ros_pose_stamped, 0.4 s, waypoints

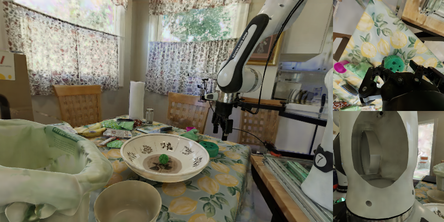R 269 -288 82, -1 -1 -100, -30 95 -1, 88. Camera 424 465 346, 14 -97 -22, -98 -16 8
pose: {position: {x: 0.2686, y: -0.2884, z: 0.0824}, orientation: {x: 0.150, y: -0.989, z: 0.004, w: 0.007}}
gripper: {position: 0.0876}

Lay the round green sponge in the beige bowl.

pose: {position: {x: 0.2806, y: -0.2891, z: 0.0245}, orientation: {x: 0.155, y: -0.988, z: 0.002, w: 0.019}}
